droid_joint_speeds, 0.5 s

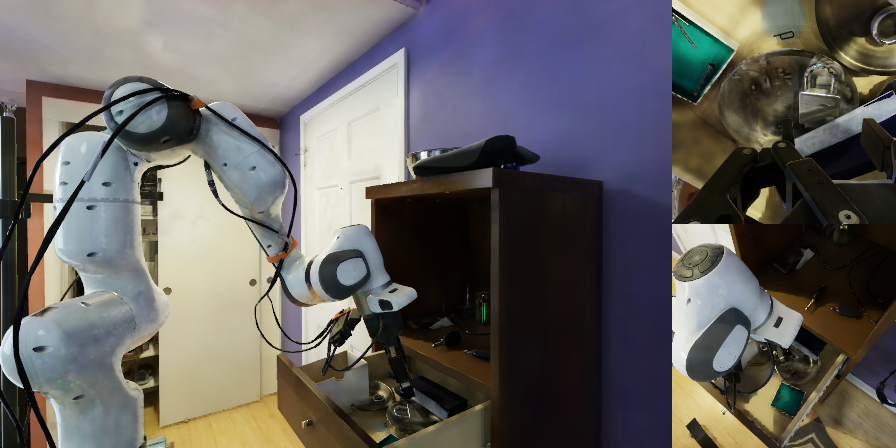R joints -30 -1 21 -144 -24 160 46, 530 -89 174, 30 -19 -93, 53 85 -1, 52. Camera 100 -621 511, 45 90 -1, 90 -45 0

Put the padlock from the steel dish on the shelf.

[0.01, 0.19, -0.08, 0.08, -0.27, 0.10, 0.14, 0.39]
